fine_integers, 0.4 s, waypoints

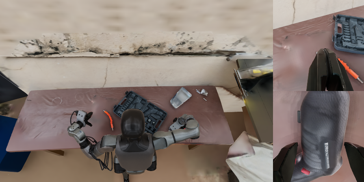R 183 -332 35, 7 5 -100, 83 56 8, 62. L 221 297 186, 81 -45 -38, -48 -88 2, 0. Camera -175 7 1139, 52 -2 -86, -1 -100 2
18265,-33220,3464,14541,27415,1133,6184,22122,29699,18640,23207,-5716,15538,0

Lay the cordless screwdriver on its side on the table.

18273,-33279,3581,14545,27409,1121,8142,22119,29678,18614,23197,-5718,15540,0
